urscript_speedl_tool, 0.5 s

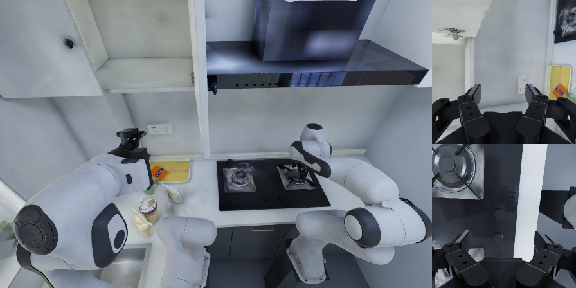R 466 898 732, 1 100 -2, 9 -2 -100, 85. L -209 394 419, 11 37 92, 6 92 -38, 62. Camera 1193, 0 68 73, 100 0 0

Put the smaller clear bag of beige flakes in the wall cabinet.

speedl(in_tool([0.000, 0.000, 0.000, 0.00, 0.00, 0.00]), a=5) # right
rq_move(0) # right
speedl(in_tool([-0.049, 0.064, 0.083, -0.22, 0.24, -0.09]), a=5) # left
rq_move(68) # left
